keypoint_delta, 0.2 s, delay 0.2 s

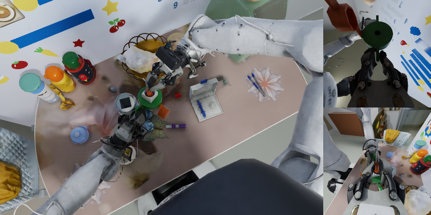R -37 579 218, -72 21 -66, -67 4 74, 10. L -76 641 161, 55 -36 75, -79 7 61, 9. Camera 914, 0 97 26, 100 0 0

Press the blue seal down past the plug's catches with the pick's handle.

R492481506482497517498495503 L472495493514515496500517506
